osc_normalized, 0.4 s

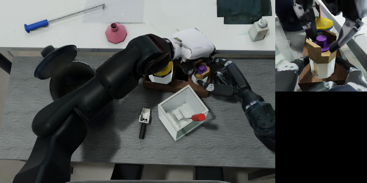R 483 -93 -14, 19 93 -32, 98 -21 -4, 41, tips -1 95 168, -4 157 182, -10 98 117, -31 99 119, -48 100 120. L 488 -90 21, -17 -12 -98, 56 -83 0, 28, tips -7 109 158, -6 164 167, 8 110 110, 33 113 109, 41 115 111. Camera 148 -3 849, 31 9 -95, 5 -100 -8

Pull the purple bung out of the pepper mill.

[0.000, 0.000, 0.000, 0.000, 0.000, 0.000, 1.00, 0.000, 0.000, 0.000, 0.000, 0.000, 0.000, 0.000, 0.000, 0.000, 0.000, 0.000, 0.000, 0.000, 0.000, 0.000, 0.000, -0.005, -0.003, -0.002, -0.003, -0.011, 1.00, 0.003, 0.031, -0.009, -0.001, -0.057, -0.011, 0.000, 0.000, 0.000, 0.000, 0.000, 0.000, 0.000, 0.000, 0.000]
